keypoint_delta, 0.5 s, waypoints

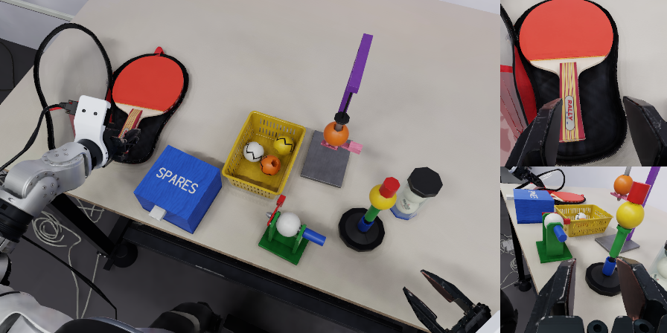R 231 553 115, -60 11 79, 77 -16 61, 32. L -233 611 409, 25 55 80, 96 -2 -28, 47. Camera 687, 0 88 48, 100 0 0

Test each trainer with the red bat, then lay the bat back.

R500500500496501498503499503 L491495526495510497485510494
